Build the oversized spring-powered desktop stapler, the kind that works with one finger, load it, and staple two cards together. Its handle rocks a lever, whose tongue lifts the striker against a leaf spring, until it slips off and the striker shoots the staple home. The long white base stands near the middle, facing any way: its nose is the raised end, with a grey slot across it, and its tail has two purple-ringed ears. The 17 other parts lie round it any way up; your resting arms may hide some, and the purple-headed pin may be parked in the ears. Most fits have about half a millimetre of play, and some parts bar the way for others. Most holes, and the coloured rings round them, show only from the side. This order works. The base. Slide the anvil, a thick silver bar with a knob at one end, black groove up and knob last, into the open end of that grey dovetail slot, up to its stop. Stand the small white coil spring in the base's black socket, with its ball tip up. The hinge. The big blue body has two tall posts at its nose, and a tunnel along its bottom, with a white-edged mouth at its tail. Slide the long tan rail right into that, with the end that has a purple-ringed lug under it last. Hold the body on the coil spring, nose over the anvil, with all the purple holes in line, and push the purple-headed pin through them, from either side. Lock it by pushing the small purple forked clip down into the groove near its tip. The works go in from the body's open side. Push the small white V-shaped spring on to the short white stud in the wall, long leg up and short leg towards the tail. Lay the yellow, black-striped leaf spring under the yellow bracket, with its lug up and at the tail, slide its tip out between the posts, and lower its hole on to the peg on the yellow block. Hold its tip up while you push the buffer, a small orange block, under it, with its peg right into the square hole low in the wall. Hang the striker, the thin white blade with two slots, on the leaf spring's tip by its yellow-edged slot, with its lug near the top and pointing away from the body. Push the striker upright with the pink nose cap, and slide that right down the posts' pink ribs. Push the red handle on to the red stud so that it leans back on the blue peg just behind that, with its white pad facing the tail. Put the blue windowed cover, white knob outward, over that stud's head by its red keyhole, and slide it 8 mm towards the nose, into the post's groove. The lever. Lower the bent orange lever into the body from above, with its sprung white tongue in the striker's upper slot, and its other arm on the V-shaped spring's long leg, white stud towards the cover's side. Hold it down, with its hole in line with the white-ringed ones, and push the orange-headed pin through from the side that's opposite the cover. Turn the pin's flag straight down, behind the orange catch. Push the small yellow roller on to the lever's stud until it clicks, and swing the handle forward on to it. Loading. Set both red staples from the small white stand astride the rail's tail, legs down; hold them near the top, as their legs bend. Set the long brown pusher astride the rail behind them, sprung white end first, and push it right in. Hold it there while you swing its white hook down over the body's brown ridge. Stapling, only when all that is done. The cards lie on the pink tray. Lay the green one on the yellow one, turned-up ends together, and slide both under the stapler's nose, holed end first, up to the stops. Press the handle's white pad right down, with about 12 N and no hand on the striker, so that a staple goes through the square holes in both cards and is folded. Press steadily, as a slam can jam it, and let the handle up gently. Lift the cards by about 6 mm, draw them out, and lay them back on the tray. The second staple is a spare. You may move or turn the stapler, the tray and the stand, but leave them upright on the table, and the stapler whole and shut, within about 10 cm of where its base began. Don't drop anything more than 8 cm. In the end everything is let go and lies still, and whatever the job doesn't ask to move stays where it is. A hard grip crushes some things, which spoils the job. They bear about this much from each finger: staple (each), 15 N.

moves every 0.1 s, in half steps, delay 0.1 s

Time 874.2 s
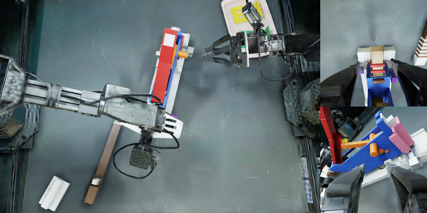C576 R526689329404527501519567572031 L500705286501600505403500523046

L498456494
L500436494
L508420491498502494500
L506398489498492491500
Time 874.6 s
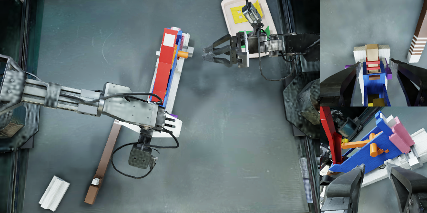C576 R526689329404527501519567572031 L498700286498600506403496522046

L505382488499480490500
L501374483501468489500
L495374480501462489500
L491386478502460490500
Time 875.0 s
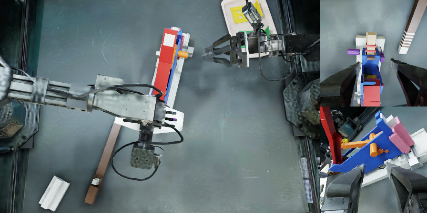C576 R526689329404527501519567572031 L498684286498600506400498504046

L489398478502460490500
L489414478501458489500
L487424477502458487500
L484432479502458487500
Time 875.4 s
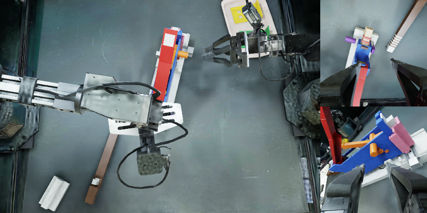C576 R526689329404527501519567572031 L495672285498600508403500477046

L484436479502460487500
L483444478501460486500
L483448478501458486500
L483452478501458486500
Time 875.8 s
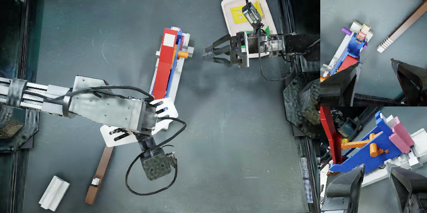C576 R526689329404527501519567572031 L491666283499600510412504452046

L481458479502458487500
L481462479501460486500
L481464479501460486500
L480470480501458486500
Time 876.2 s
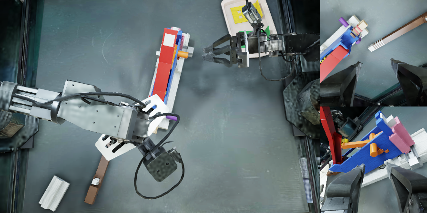C576 R526689329404527501519567572031 L487662281501599511429509430046

L476478482501458489500
L474484480501460489500
L476486479502460490500
L477490480502460487500
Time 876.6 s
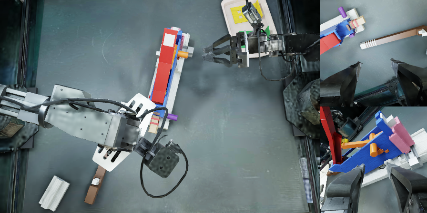C576 R526689329404527501519567572031 L482661279502599513451513414046

L477492480502458487500
L477494483502458487500
L477498483502460487500
L477500483501460486500
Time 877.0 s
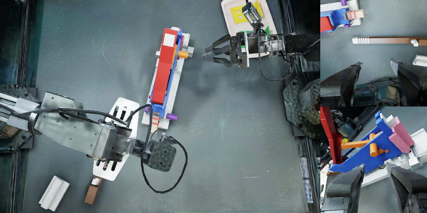C576 R526689329404527501519567572031 L477662277503599516476516404046

L478502482501460486500
L478504482502460487500
L478506482502460487500
L478510482502460487500
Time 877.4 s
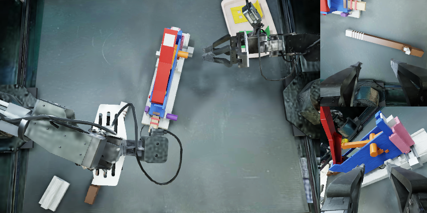C576 R526689329404527501519567572031 L472665274504598518504518402046

L478510485501460486500
L478514485501460486500
L480514486501460486500
L481520485501460486500
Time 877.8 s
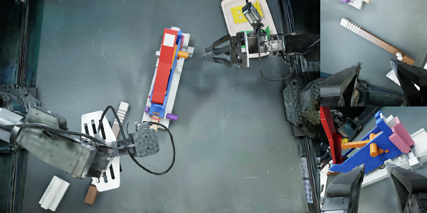C576 R526689329404527501519567572031 L467669271505598520531518407046

L481522485501460486500
L481526485501460486500
L482528486501460486500
L482532486501460486500
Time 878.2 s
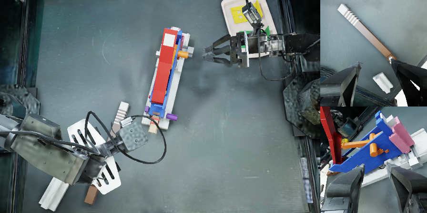C576 R526689329404527501519567572031 L462675268505597522556515418046

L484534488501460486500
L484540488501462486500
L485544489499462484500
L486552491499462484500
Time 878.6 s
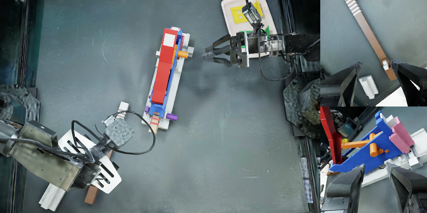C576 R526689329404527501519567572031 L458683265506597524576511436046

L486556494501460486500
L490560495501464486500
L492558497502470487500
L496556498503476492500
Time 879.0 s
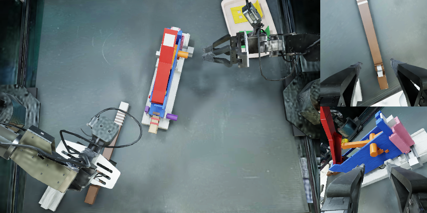C576 R526689329404527501519567572031 L455693263508597524590503457046

L496538498503488497500
L497534500503492497500
L499532501503492497500
L500532503503492497500
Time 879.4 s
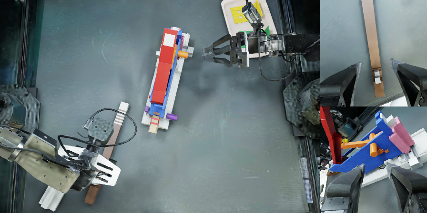C576 R526689329404527501519567572031 L455699263509596525594501465046

L499528501503494497500
L499524501
L499524501503496500500
L499522501
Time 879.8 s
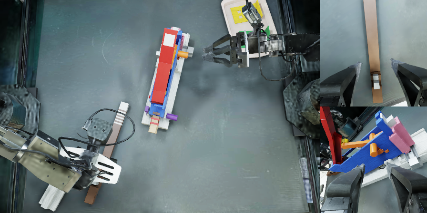C576 R526689329404527501519567572031 L455703263509596525595499469046

L497524503503496500500
L497520503
L499512501
L499508501
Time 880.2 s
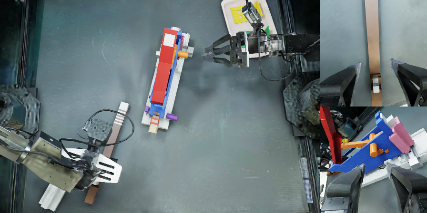C576 R526689329404527501519567572031 L455705262509596525596499471046

L499508501
L497506503
L497506503
L499504501
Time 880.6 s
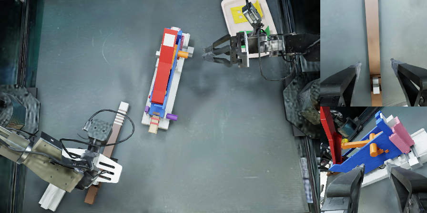C576 R526689329404527501519567572031 L455705263509596526596499471046

hold
hold
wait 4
L501518504
L502534509
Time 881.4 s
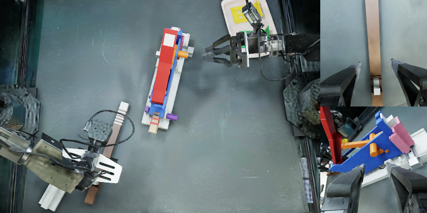C576 R526689329404527501519567572031 L454707263509596527596500471046

L502530509
L502528511
L504526513
L504524513
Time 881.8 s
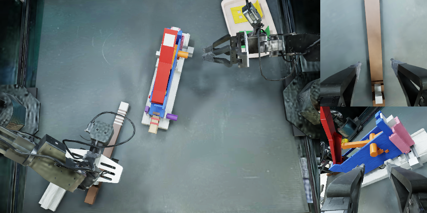C576 R526689329404527501519567572031 L454712263509596526595500470046

L505520512
L504516513
L504514510
L502514511
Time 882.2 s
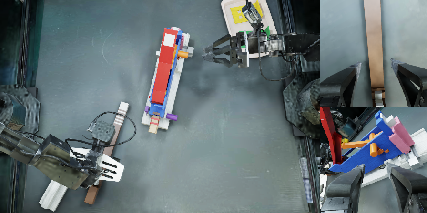C576 R526689329404527501519567572031 L455715264509596526595500470046

L504516513
L502514511
L504508510
L501504510
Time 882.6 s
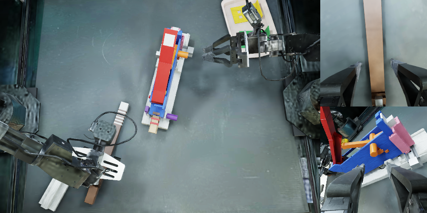C576 R526689329404527501519567572031 L455718265509596526595499470046

L501500507
L502498506
L501500507
L502500506
L501500504
hold
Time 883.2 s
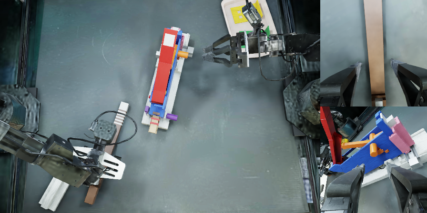C576 R526689329404527501519567572031 L455718265509596527596500471046

hold
hold
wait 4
L500500500500500500460
L500498500500500500460
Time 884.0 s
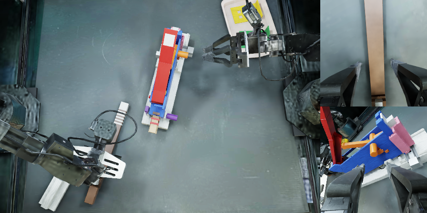C576 R526689329404527501519567572031 L455718266509596527596500471032

L499500501500500500468
L500500500500500500478
L500498500500500500478
L500498500500500500478
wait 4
R510500491506492498500 L501478501
R519500483512486492500 L500456500
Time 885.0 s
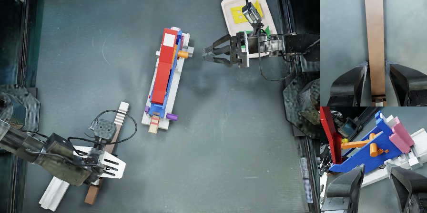C576 R526689328404528499518566573031 L454717266508596527596501471023

R515502468519480488500 L490432501
R508508452522478486500 L483418502
R503508455518480490500 L482430500498500494490
R494510449516480491500 L473432494
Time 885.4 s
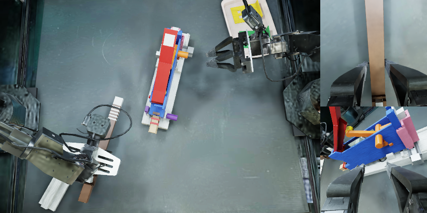C576 R529690323406534492514556582031 L452707268507596527596500473023

R492510449518480490500 L465430488500502497490
R489512446520478490500 L460428485503502497490
R483508445522476491500 L488438462503500497490
R479508449523478493500 L520446442
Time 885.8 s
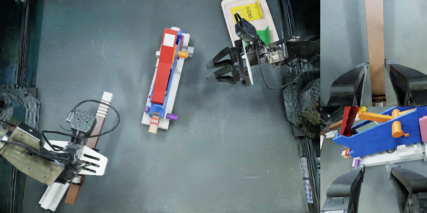C576 R528693314410542485507547588031 L446696266507595529596501474023

R479508449522478494500 L538452434502500496490
R476506449520480495500 L549472432503500497490
R473506452520480495500 L559486431
R473510449520480495500 L565494431502500496490
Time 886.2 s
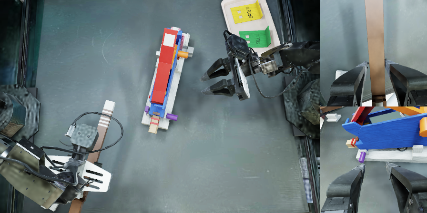C576 R526695306415548480497535594031 L453691256508595531597500475023

R472512447520480495500 L568502434502500496490
R470512449520478495500 L569508436502498496490
R470514449520478495500 L569512436
R469514450521480497500 L570520440502500496490
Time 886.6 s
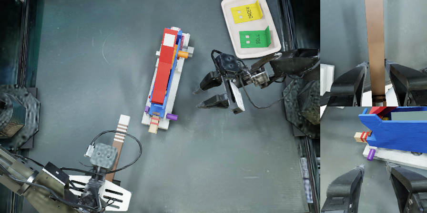C576 R522698297419553475486523596031 L464693247508594532597500477023

R467514451521480497500 L568526444
R467512454519482497500 L562528450
R475508469513488499500 L547518463502500496490
R475510474511488501500 L534518475
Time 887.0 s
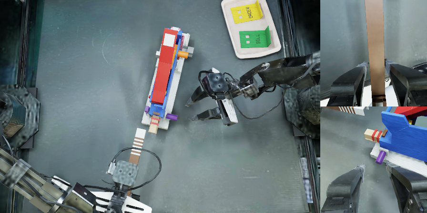C576 R518702291423558473476512596031 L474699240507594533597500478023

R473508479511488501500 L528522483
R473508479511488501500 L524524484
R477506477508490500500 L523520487
R483502483506492500500 L520508493
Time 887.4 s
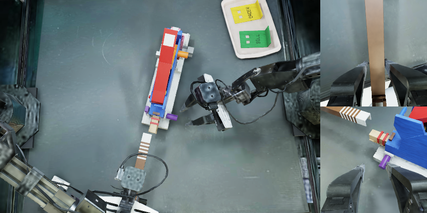C576 R515704288425561472470506595031 L476704238507594534597501477023

R488498489 L517504495
R492496494 L514504498
R493494495 L513508499
R493492495 L511510501
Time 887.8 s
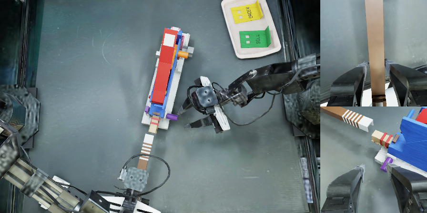C576 R514705287426561472468505595031 L478706238508594533597500477023

R493492498 L507512505
R495496497 L504510504
L504506502
L506502500
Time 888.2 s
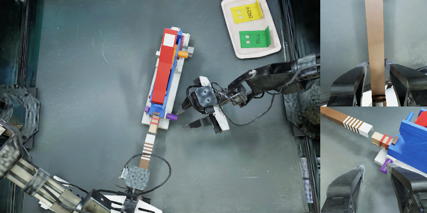C576 R513704287426561471468505595031 L478708238508594533597499477023

hold
L504498499
hold
hold
hold
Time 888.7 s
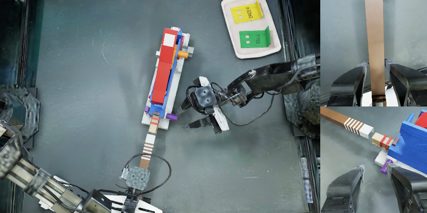C576 R513704287426561471468505595031 L478708238509594533597499477023

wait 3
L499500501499500496490
L498500504499502493490
L498500504498502494490
L499490499
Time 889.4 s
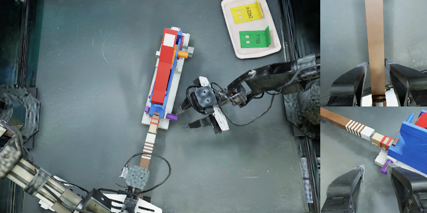C576 R513704287426561471468505595031 L478711239510594534597498477023

L500482497
L500482497
L499482499
L497486497
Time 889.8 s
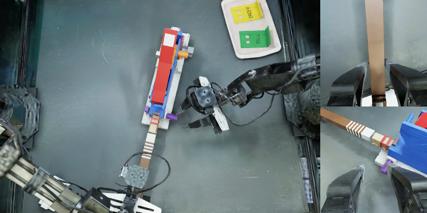C576 R513704287426561471468505595031 L478710239511594533597496477023

L497492497
L499498499
L499500496
hold
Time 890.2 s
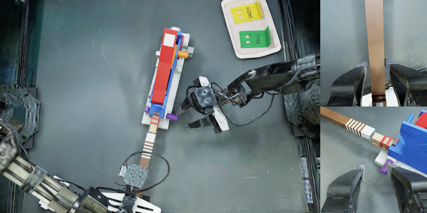C576 R513704287426561471468505595031 L478709239512594533597496477023

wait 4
L501500501500500503490
L501502504
L503500503
L504500504
L503500503
L503500503
L505500503
L503500503
L503500503
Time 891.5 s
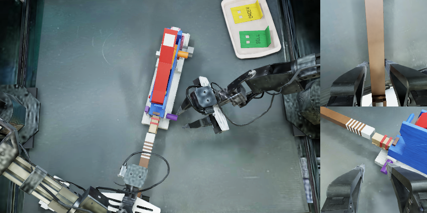C576 R513704287426561471468505595031 L478709239511594533597497477023

L505500503
L504500502
hold
hold
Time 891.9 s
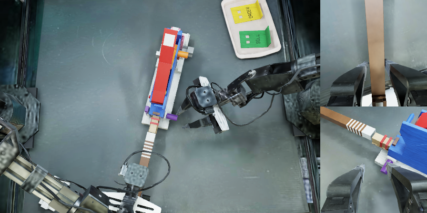C576 R513704287426561471468505595031 L478708240511594532597497477023

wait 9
L499502501500500503490
L499504501
hold
hold
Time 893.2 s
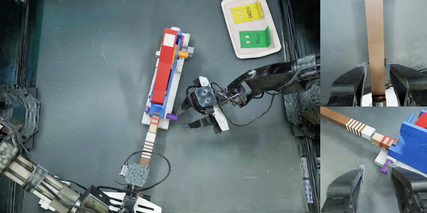C576 R513704287426561471468505595031 L478708240510594532597497477023

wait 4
L503498503
L503498503
L504498510
L504496513
L504498513
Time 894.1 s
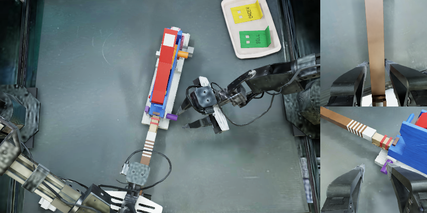C576 R513704287426561471468505595031 L479709240510594532597498477023

L503496516
L501498516
L499496511
L498496510
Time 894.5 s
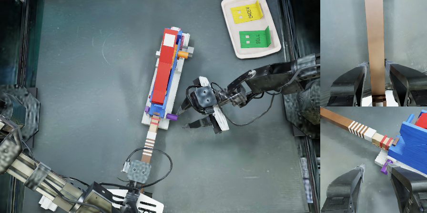C576 R513704287426561471468505595031 L479709241509594532597498478023

L498496510
L500496508
L500496508
L498494507
L500494506
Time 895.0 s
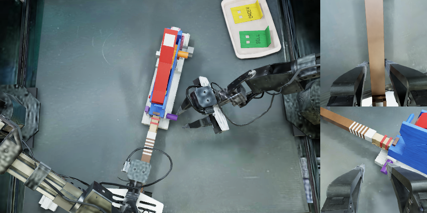C576 R513704287426561471468505595031 L479709242509594532597499477023

L501492504
L499494499
L498496494
L498498494
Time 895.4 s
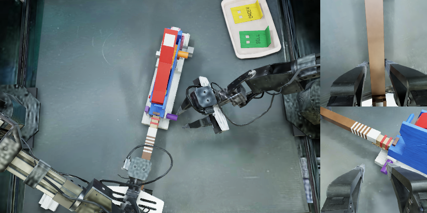C576 R513704287426561471468505595031 L479708243510594532597498477023

L499500496
L499498496
L499498496
L499500496
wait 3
L500502500
L499504501
L501506504
L501506507
L502504509
L502504511
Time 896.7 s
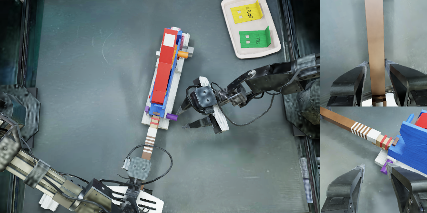C576 R513704287426561471468505595031 L479709243510594532597498477023

L502502514
L503502516
L502502514
L502502514
